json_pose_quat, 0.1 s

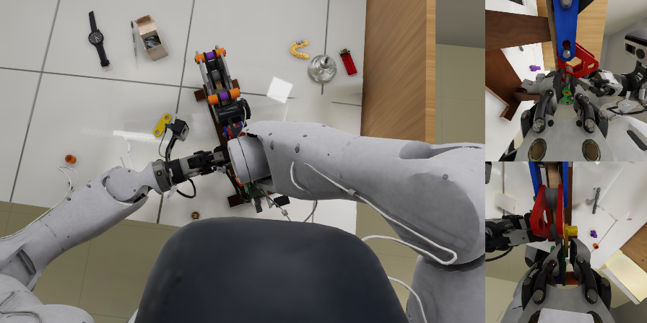R 374 16 177, 20 8 -98, 42 -91 2, 13. L 378 70 159, 42 -91 1, -1 0 100, 11. Camera 177 14 1030, 21 2 -98, 11 -99 0
{"right": {"position": [0.374, 0.016, 0.177], "rotation": [0.015, -0.970, -0.216, -0.108], "gripper": 0.013}, "left": {"position": [0.378, 0.070, 0.159], "rotation": [0.692, 0.689, 0.150, 0.157], "gripper": 0.011}}

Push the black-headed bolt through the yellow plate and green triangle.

{"right": {"position": [0.373, 0.016, 0.184], "rotation": [0.014, -0.970, -0.216, -0.108], "gripper": 0.012}, "left": {"rotation": [0.691, 0.690, 0.150, 0.156], "gripper": 0.005}}
